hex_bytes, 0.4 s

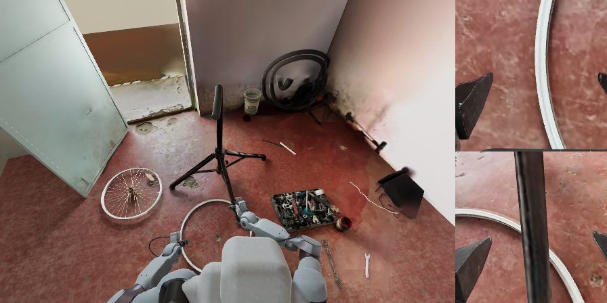R 66 1372 628, -22 68 70, 95 -1 31, 91. L -321 1483 384, -8 90 44, 99 0 17, 91. Camera 1533, 1 78 63, 100 -1 0

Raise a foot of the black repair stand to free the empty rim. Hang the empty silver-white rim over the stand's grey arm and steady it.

7FF7E58CF7FE8008076E48057F892B8008008009BF
